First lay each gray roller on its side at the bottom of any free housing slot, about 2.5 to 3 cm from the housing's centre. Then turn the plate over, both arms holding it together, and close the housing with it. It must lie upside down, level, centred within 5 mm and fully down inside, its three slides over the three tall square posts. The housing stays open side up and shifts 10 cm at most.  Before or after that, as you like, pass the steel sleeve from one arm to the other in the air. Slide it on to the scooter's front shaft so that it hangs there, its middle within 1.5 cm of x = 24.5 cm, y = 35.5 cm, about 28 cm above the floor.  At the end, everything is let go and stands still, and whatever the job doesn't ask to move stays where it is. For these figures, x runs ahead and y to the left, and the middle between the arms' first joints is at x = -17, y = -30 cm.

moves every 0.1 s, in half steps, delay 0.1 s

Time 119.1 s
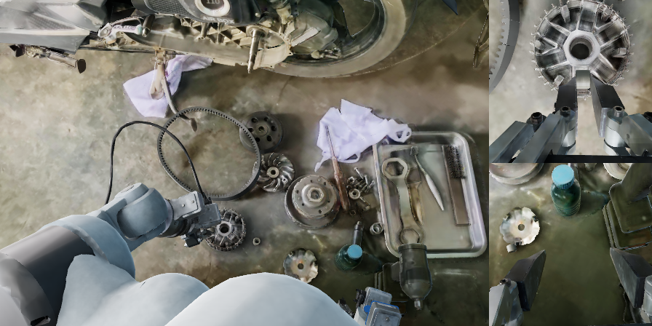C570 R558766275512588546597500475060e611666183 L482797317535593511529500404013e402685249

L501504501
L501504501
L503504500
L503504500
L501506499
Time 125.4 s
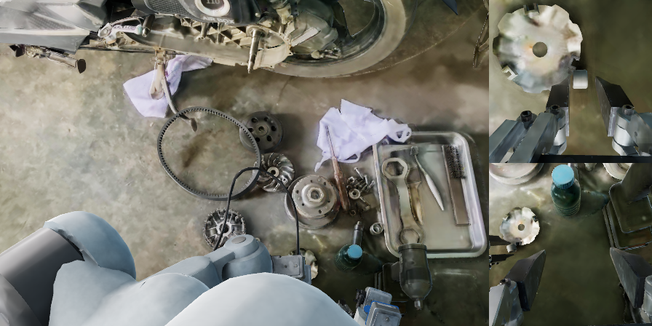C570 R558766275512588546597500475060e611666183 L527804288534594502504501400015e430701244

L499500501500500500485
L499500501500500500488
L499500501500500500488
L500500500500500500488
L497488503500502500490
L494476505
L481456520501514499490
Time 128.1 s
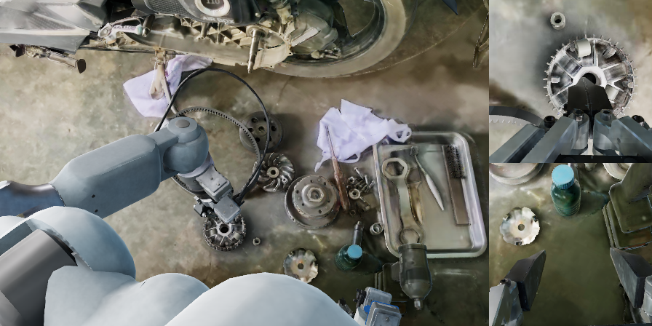C570 R558766275512588546597500475060e611666183 L492793320526593474429501430000e407687289

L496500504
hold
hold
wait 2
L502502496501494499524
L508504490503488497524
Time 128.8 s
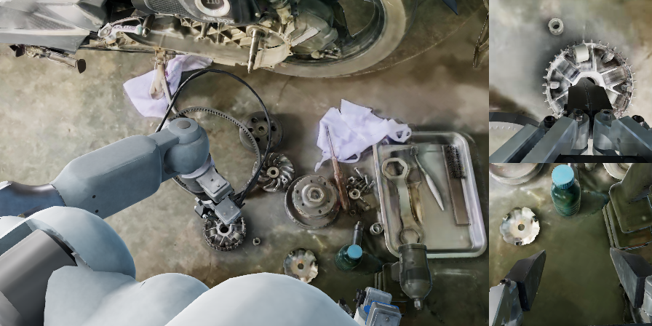C570 R558766275512588546597500475060e611666183 L492793319526593474428501431001e407687288

L512504484504484496520
L515504484506486495506
L513504485504486496500
L512502486504486496500
L510500491503492497500
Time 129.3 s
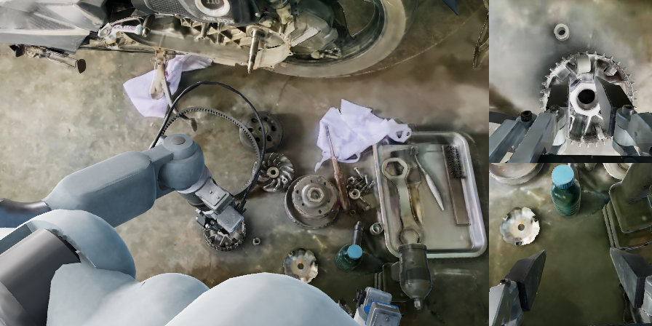C570 R558766275512588546597500475060e611666183 L495795317532593481437506422023e405688282

L508502490503492497500
L512502492504490496500
L508502488503492497500
L505500493
L504498502
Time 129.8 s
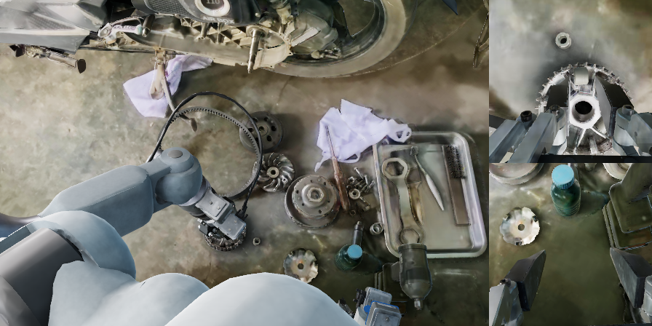C570 R558766275512588546597500475060e611666183 L496795314535593486443509418023e404688277

L504498502
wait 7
L500508500500496500500
L500514500499492499500
L496520498
L493520498
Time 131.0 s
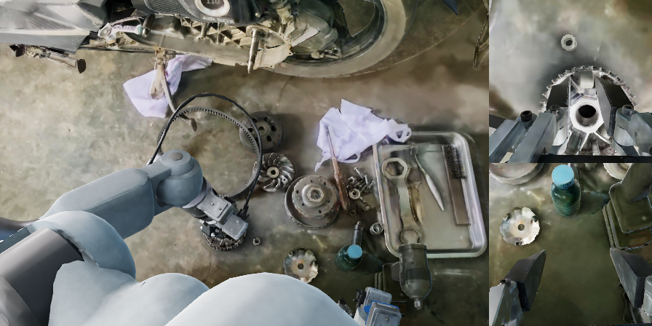C570 R558766275512588546597500475060e611666183 L497797315536592487446510417023e405689276

L496516498
L500512497
L499508499
L499504499
L499502499499502501477
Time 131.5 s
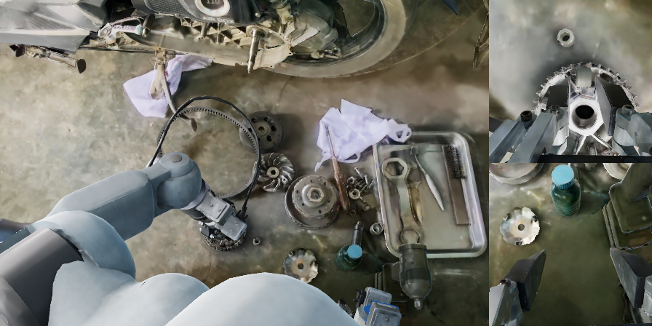C570 R558766275512588546597500475060e611666183 L497799315536592487446509416023e406690275

L499502499499502501477
L499502499500500500485
L497502497500500500488
L497502497500500500488
L496502498499500501488
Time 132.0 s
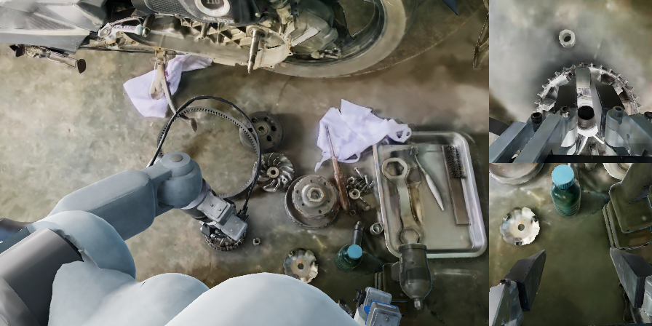C570 R558766275512588546597500475060e611666183 L497799315536592487446510416013e406690276

L494494500499504501490
L493488501
L484480515500514503490
L476476522497522503490
L470482533496528504490
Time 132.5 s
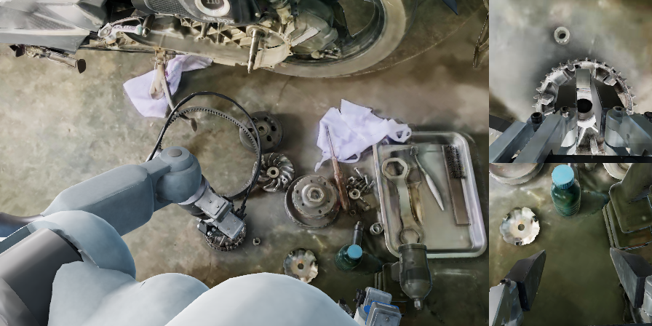C570 R558766275512588546597500475060e611666183 L495797316534593484441508420013e405688279

L467494532495528507490
L470502527497522506490
L475504520497518503490
L475506514496516504490
L479506516498514504490
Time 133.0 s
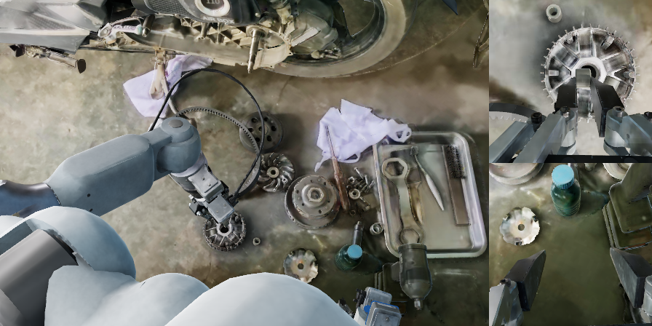C570 R558766275512588546597500475060e611666183 L489795322527593474425504434013e406686290

L485504513497510503490
L483504511497510503490
L484506512498510504490
L484506512498510504490
L487506509499508501490e502490523
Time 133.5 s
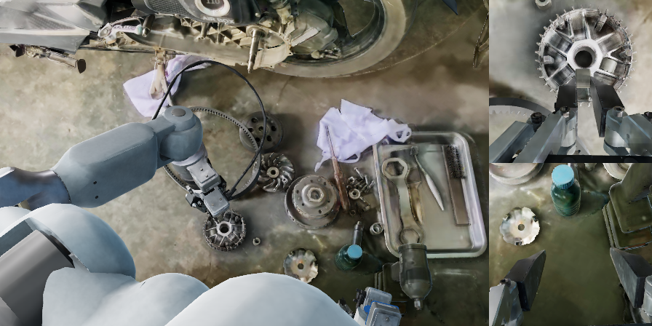C570 R558766275512588546597500475060e611666183 L487796325523593470419501441013e408686294

L487504506e496488517
L491502502
L496502498
hold
L496500501
L496500501
L496500501
L496500501
L496500501
hold
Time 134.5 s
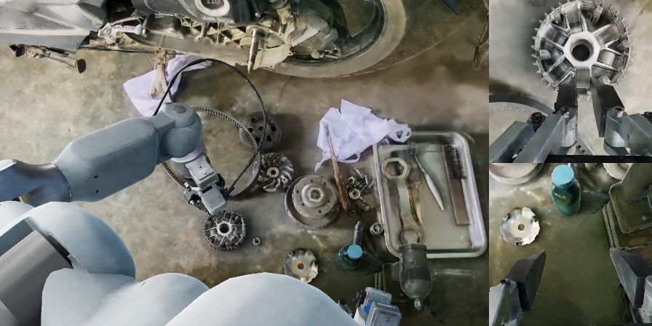C570 R558766275512588546597500475060e611666183 L485796326522593470418501443013e408685297

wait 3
L499502499
L499506499
L500506500
L503506500
L504506499
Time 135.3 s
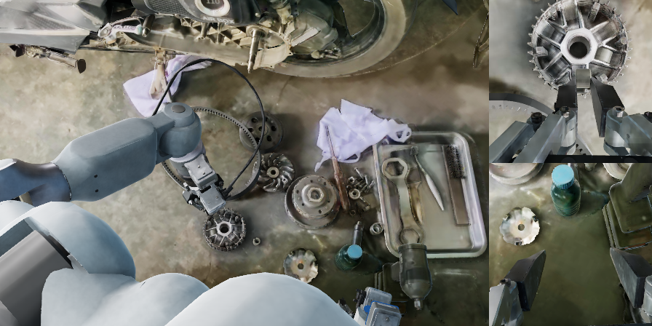C570 R558766275512588546597500475060e611666183 L484797326521593469418500443013e408685297

L503506497
L503506497
L503506500
L504508499
L504510499
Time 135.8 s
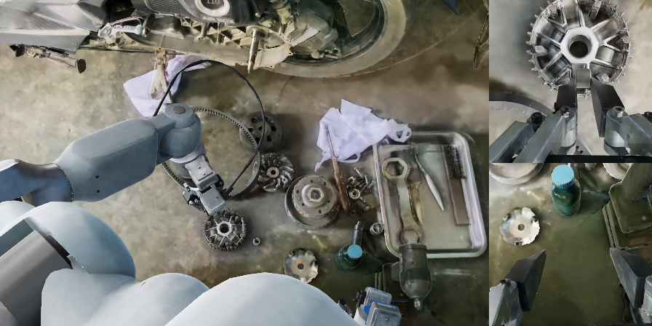C570 R558766275512588546597500475060e611666183 L484798326521593469418500443013e409685297

L503510497
L503510497e503498506
L503506497e500498506
hold
hold
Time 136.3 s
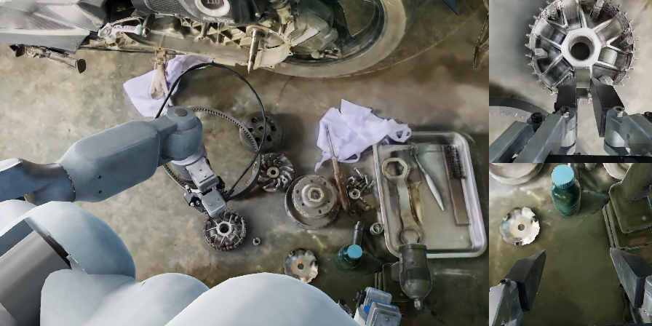C570 R558766275512588546597500475060e611666183 L485800325522593469417501444013e410686298

hold
hold
L499502501500498500514
L499500501500498500507
L500500500500500500505
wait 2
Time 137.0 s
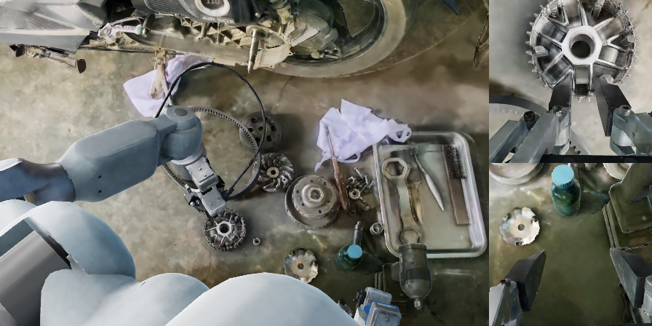C570 R558766275512588546597500475060e611666183 L485800326522593469418500443020e410685298

hold
L500492500
L500484500
L503478497501500501500
L504478496504500502500
L517474489511502506500
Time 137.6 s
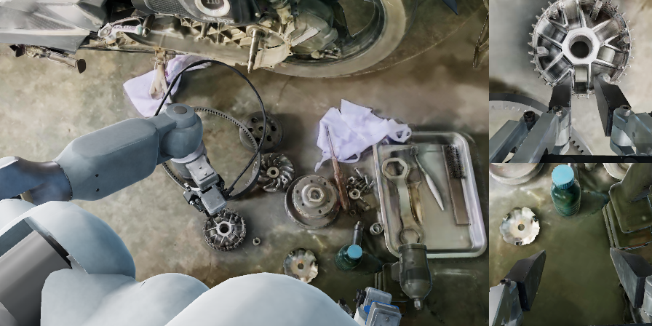C570 R558766275512588546597500475060e611666183 L485797326521593470418500443020e409685298

L523470487518504511500
L541474474525506512505
L545488467530508516505
L554498456529508514506
L556500460528508515500e541528503
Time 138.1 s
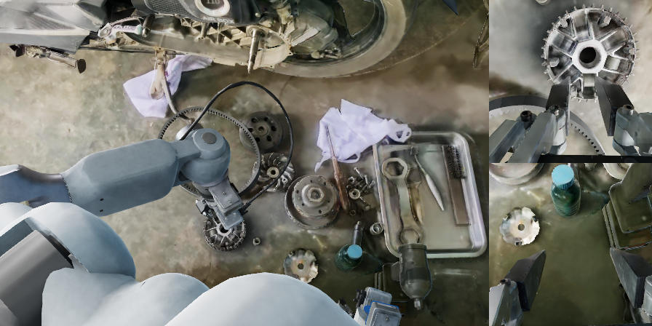C570 R558766275512588546597500475060e611666183 L490793323507599491416501445024e409686296

L553504466529508517500e551532508
L554508467530508516500
L551512461528508515500
L544512468523506514500
L531512477518504511500
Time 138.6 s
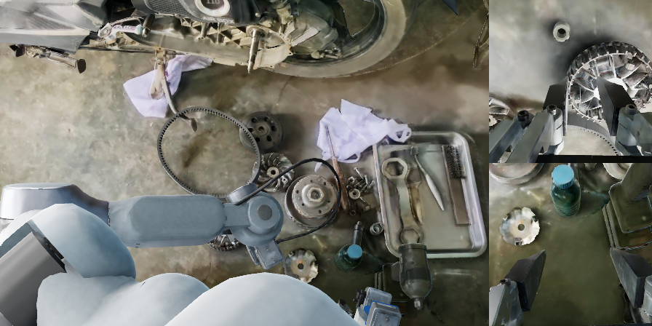C570 R558766275512588546597500475060e611666183 L501795316492598518413502451026e422695294

L521512484514504509500
L518512487512502508500
L518512487510502508500e533526459
L513510488508502506500e528526450
L508512485508500506500
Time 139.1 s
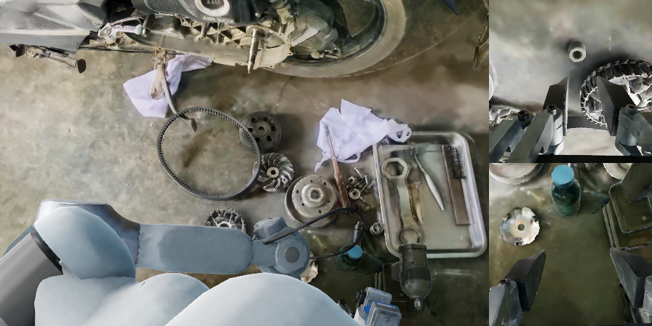C570 R558766275512588546597500475060e611666183 L507797314486594531411502454026e432701289

L505512490508500506500
L509512489507500505500e525518456
L510508493506500503500e521516449
L502508487
L496504496
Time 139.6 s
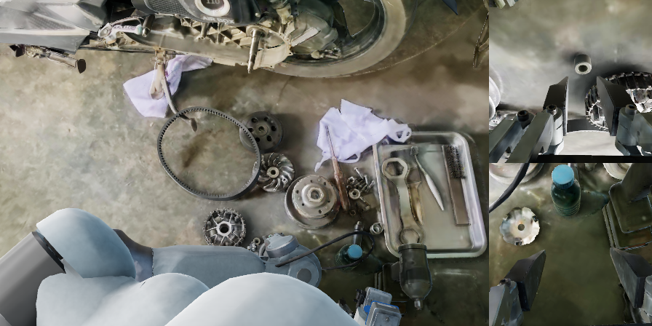C570 R558766275512588546597500475060e611666183 L509799312483591537411501454026e437705280

hold
hold
hold
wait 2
L500510503
L500520508
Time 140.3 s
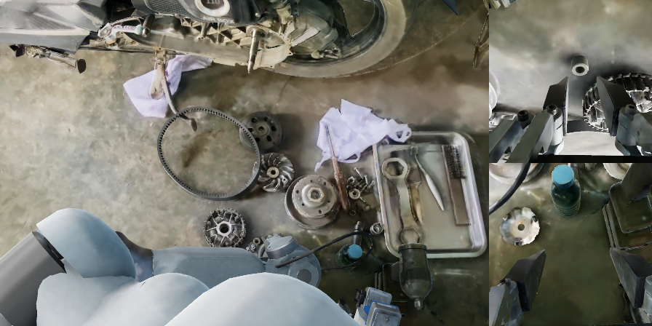C570 R558766275512588546597500475060e611666183 L509799312482591537411501454026e437705279

L497528508
L500528508e511506474
L498522504e510508469
L496516498
L496508501
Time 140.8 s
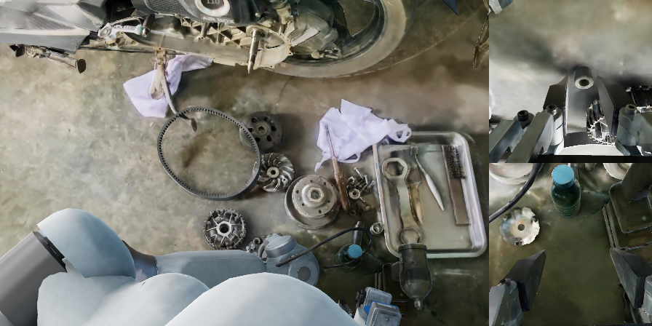C570 R558766275512588546597500475060e611666183 L508805313482591537411501454026e439706276

hold
L503500500500502500474
L504500502500502500474
L501500501500500500483
L501498501500500500484
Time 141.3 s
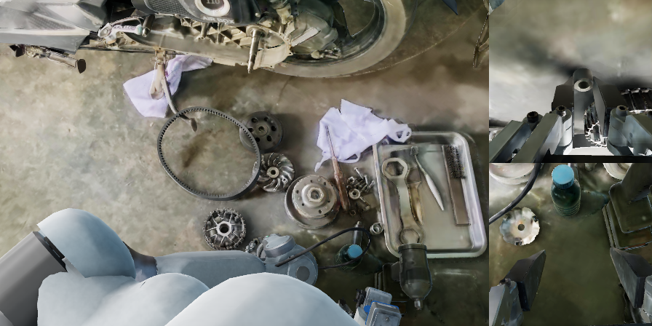C570 R558766275512588546597500475060e611666183 L508806313482591536411500454017e438706275

L501498501500500500484
L501498501500500500484
L504494502499498499490
L504488502499496496490
L508482503495492488490
L508480503489486483490
L511482509488482475490e467492479
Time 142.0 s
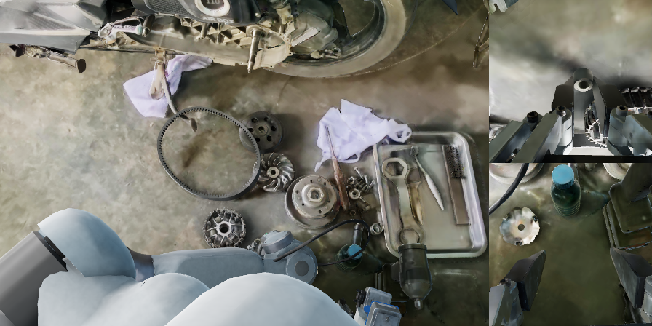C570 R558766275512588546597500475060e611666183 L509804313485593532413503450017e437705275

L515486508486480472490e467492473
L511492503484476471490
L512492508484476471490
L508494509486478472490
L509494510486478472490
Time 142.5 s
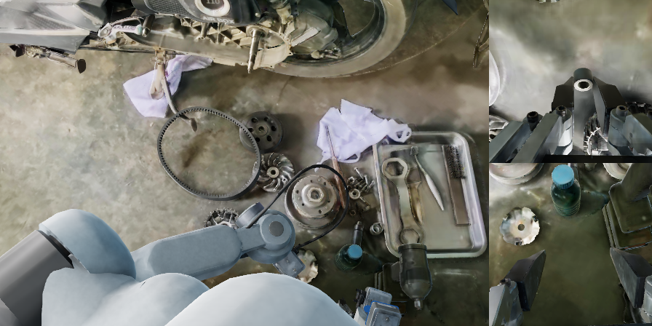C570 R558766275512588546597500475060e611666183 L513802313504598518426515434017e430704269

L510494508486478472490
L508496509486478472490
L510496508484478474490e475490490
L511498506484478474490e478490493
L507500510486478472490
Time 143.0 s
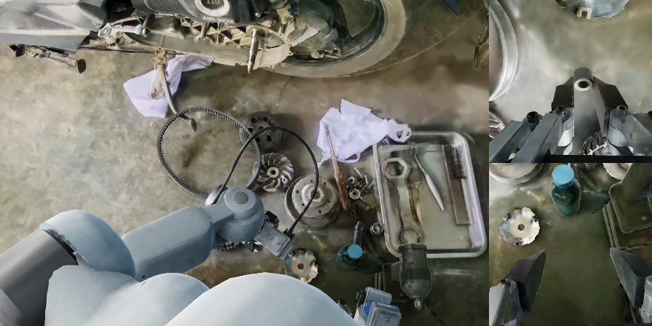C570 R558766275512588546597500475060e611666183 L517801314527596506445521419017e424702264

L503502506484478474490
L503504506483476475490
L508502506484476474490
L507504505484476474490e488494492
L506506503484478474490e486494499
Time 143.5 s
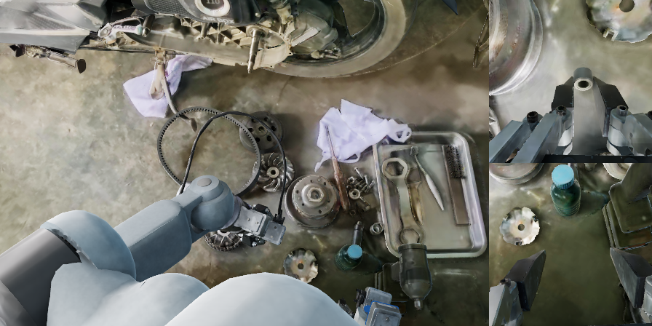C570 R558766275512588546597500475060e611666183 L521800315550587501468519407017e422701259

L501508507484480477490
L503508506483478475490
L508508506483476472490
L506512503484476474490e500500500
L504516504484478477490e498500510
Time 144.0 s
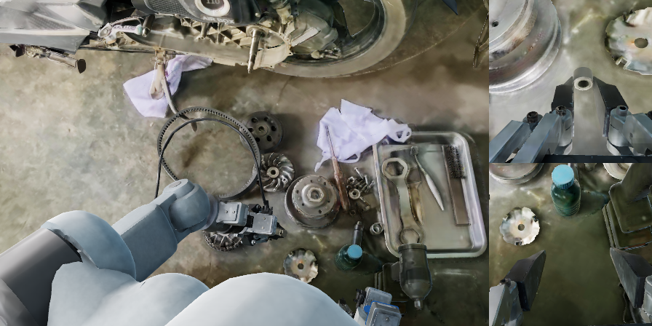C570 R558766275512588546597500475060e611666183 L525800317570571501491510401017e423700256

L500518500484484479490
L500514503491490487490
L500514503495492494490
L504514502495492494490e498500518
L504514502496494493490e495500524
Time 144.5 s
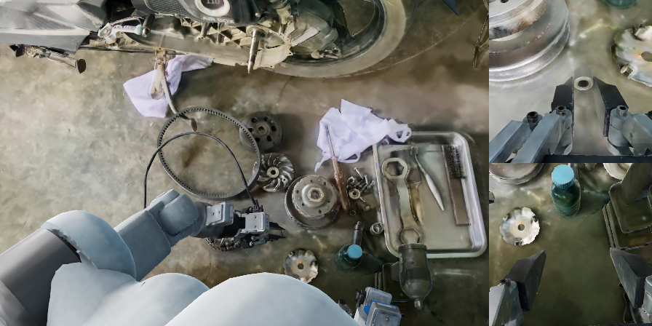C570 R558766275512588546597500475060e611666183 L526803317579561503503501400017e424701257

L497514500
L499512501
L500504503
hold
L499500501500498500514
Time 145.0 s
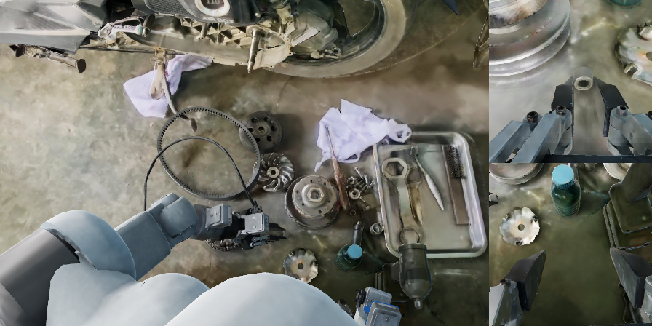C570 R558766275512588546597500475060e611666183 L526805317580559504504500400017e424701260

L500500503500498500513
L499500501500500500511e494498508
Le494498508
hold
hold
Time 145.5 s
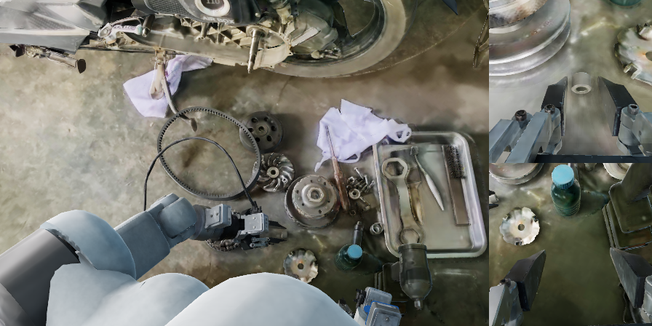C570 R558766275512588546597500475060e611666183 L526805317581559504504500400028e423701261

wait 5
L500492500
L500484500
L501470499504510504500
L500462497507518507500e466484525
L504464502511528509500e470484544
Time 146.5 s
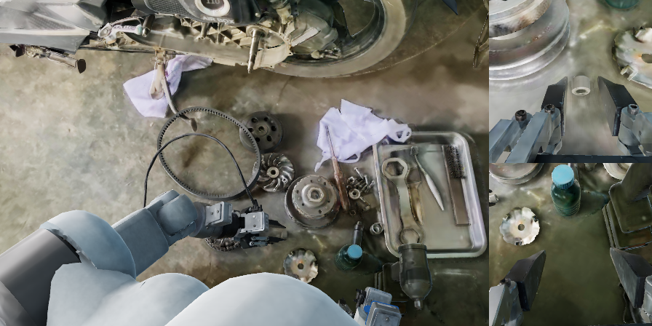C570 R558766275512588546597500475060e611666183 L525802317579561502501502400028e421700262

L504472496514534512500
L506480497515536513500
L507484499514536512500
L506490500512536513500
L504492499513536515500
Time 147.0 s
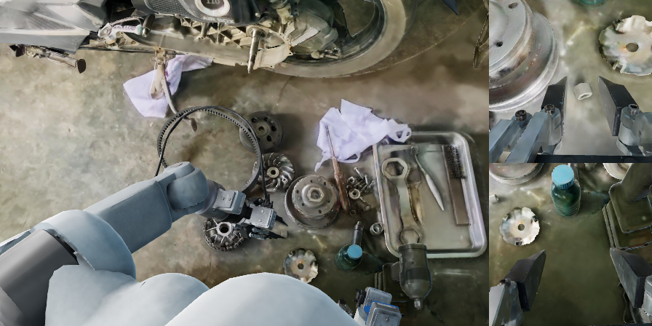C570 R558766275512588546597500475060e611666183 L525797317570571487471511405028e417697274

L506490500515534513500
L506492497514536512500
L504494499513536515500
L506494500515536513500
L507494499514536512496
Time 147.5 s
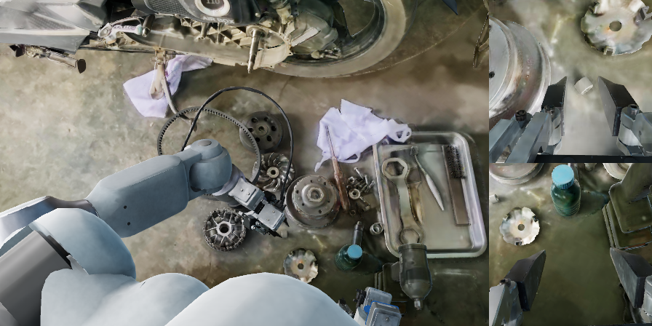C570 R558766275512588546597500475060e611666183 L525797317554581477442515420028e419696287

L503496497512536513500
L503496500513536515500
L503498500515536513500
L506496500514536512500
L503498497513536515500
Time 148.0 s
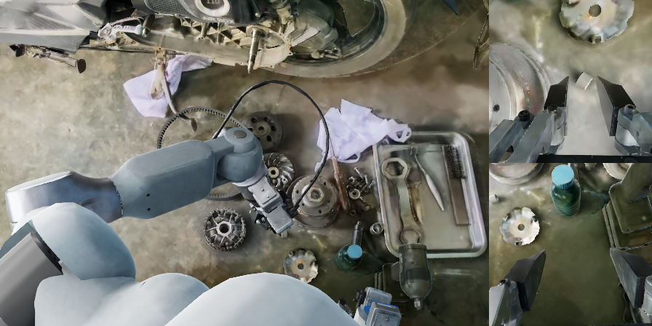C570 R558766275512588546597500475060e611666183 L525796317534590473418514444025e426695298

L503500500513536515500
L506500497512536513500
L506502497512536513500
L506504497513536515500
L504506496512534513500
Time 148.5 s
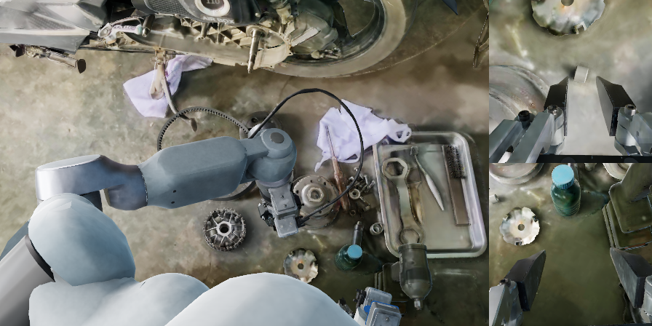C570 R558766275512588546597500475060e611666183 L525797318514596477404507474025e435695305

L504506496511532512500e535492530
L501508499508524509500e525490531
L499506501508516506500
L496504504504508504500
hold
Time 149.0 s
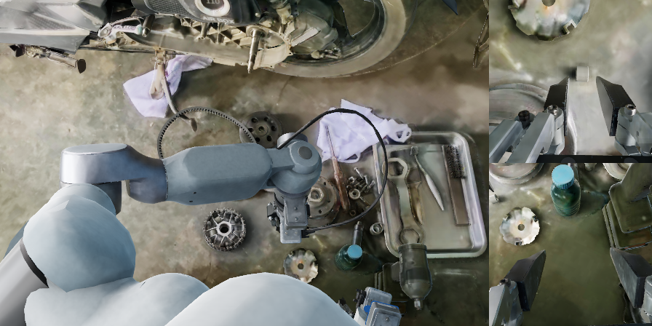C570 R558766275512588546597500475060e611666183 L525798317502598483400501495025e442694311

hold
L502500496
L502500496
L502500496
hold
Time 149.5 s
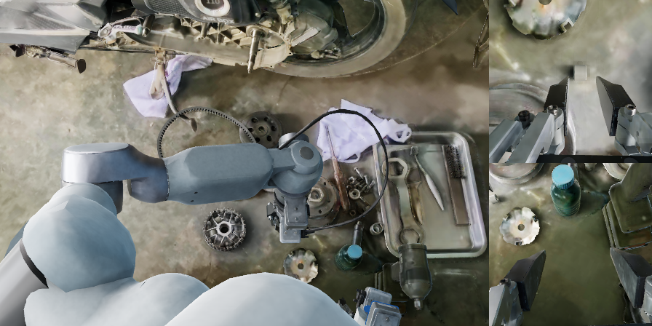C570 R558766275512588546597500475060e611666183 L525798318501599483400500496025e442694311

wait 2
L500512500
L499522501
L497528503
L498530504
L500522503
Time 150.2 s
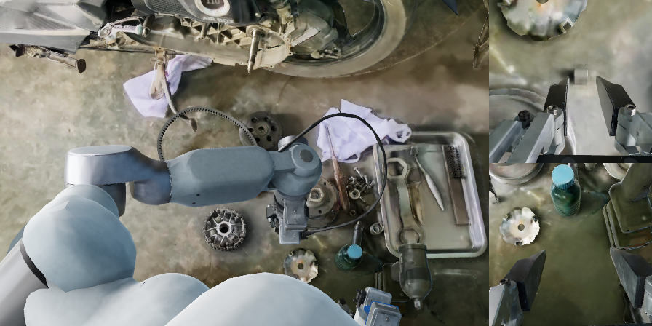C570 R558766275512588546597500475060e611666183 L525802317501598482400500496025e443695310

L500514503e505494512
L501506504e501492513
L498502507
L497500508503498500475
L497500506503498500475
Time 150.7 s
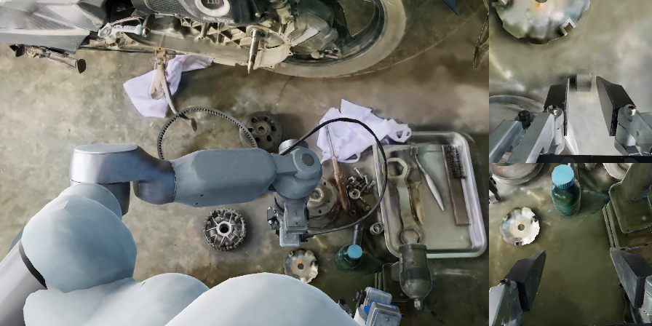C570 R558766275512588546597500475060e611666183 L526805317501598482400500496020e445695311

L498500504500500500484
L499500501500500500488
L499500501500500500488
L499500501500500500488
L497490503
L494480503500496500490
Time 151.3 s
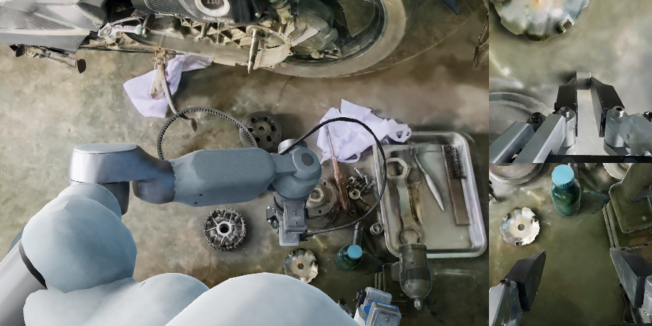C570 R558766275512588546597500475060e611666183 L525804317501598483400500495013e443694311

L484468501501488499490
L473460497501480499490
L459464494503472500490
L456470494503466500490e436476501
L452480489500466500490e436474498
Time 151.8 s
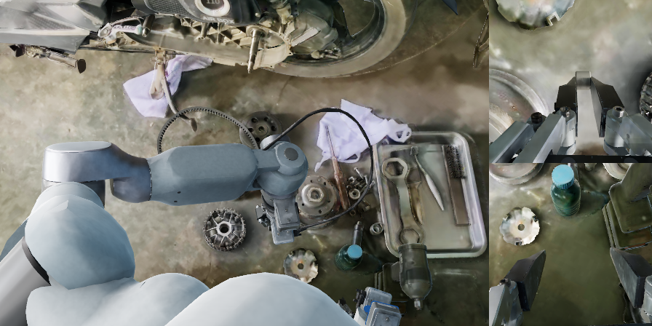C570 R558766275512588546597500475060e611666183 L518797317503599485403500478013e434692310

L449486495501466499490
L451492491501464499490
L449492492501464501490
L454494494501466501490
L459496497501470499490
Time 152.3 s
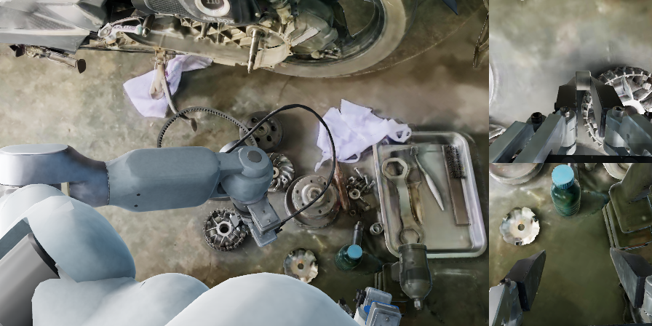C570 R558766275512588546597500475060e611666183 L506795316507599487415500448013e420687307

L468498494501478499490
L475500496500484500490
L482500498500486500490
L480500502503486500490
L483500499503488500490
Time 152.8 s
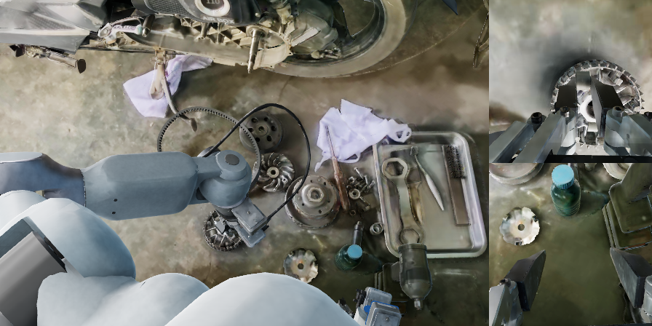C570 R558766275512588546597500475060e611666183 L498795315509599490426500433013e412685303

L485500498500490500490
L487502501500490500490
L486502502501490499490
L489502499500492500490
L494500500
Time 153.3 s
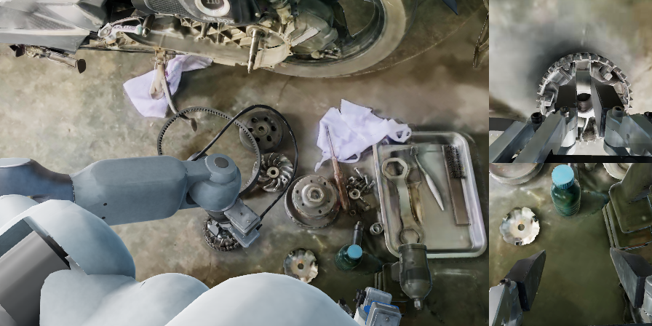C570 R558766275512588546597500475060e611666183 L495796314510599491432500427013e409684300

hold
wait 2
L501502501
L503504500
L503506497
L503508497
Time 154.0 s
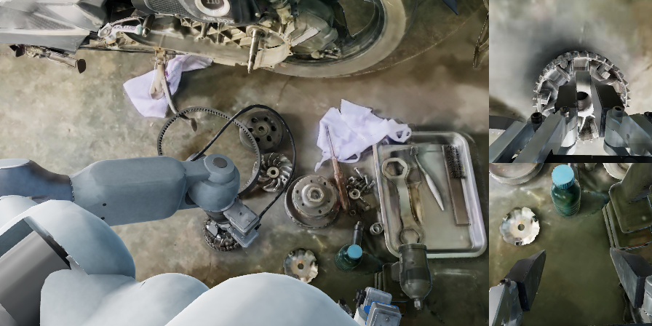C570 R558766275512588546597500475060e611666183 L494796314510599491433500426013e409684300

L501508499
L501506501
L501506501e499508484
L501506501e501510483
L499508499
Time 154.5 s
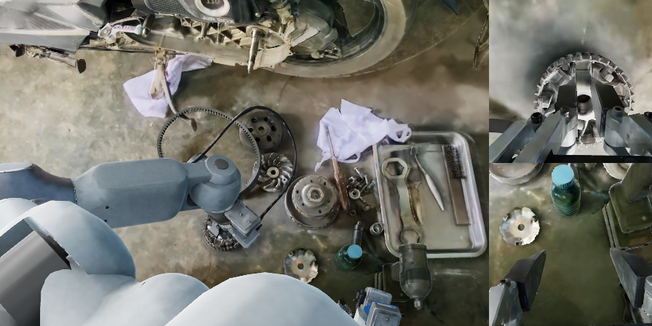C570 R558766275512588546597500475060e611666183 L495798315510599491433500426013e410685298

L497508500
L499506499
L499506501
hold
hold
